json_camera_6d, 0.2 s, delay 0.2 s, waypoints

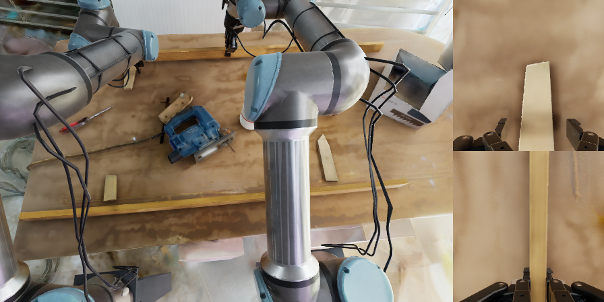R 4 -397 981, -19 42 89, 11 91 -40, 18. L -372 -306 941, -6 32 95, -100 4 -7, 73. Camera 768, 5 -41 -91
{"right": {"position": [0.004, -0.397, 0.981], "rotation": [0.975, -0.019, 0.221, 0.110, 0.908, -0.404], "gripper": 0.018}, "left": {"position": [-0.372, -0.306, 0.941], "rotation": [0.058, 0.947, -0.316, -0.997, 0.036, -0.074], "gripper": 0.073}}

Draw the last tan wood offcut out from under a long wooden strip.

{"right": {"position": [0.004, -0.402, 0.972], "rotation": [0.976, -0.010, 0.218, 0.099, 0.911, -0.401], "gripper": 0.000}, "left": {"position": [-0.373, -0.305, 0.942], "rotation": [0.046, 0.948, -0.316, -0.998, 0.028, -0.063], "gripper": 0.022}}
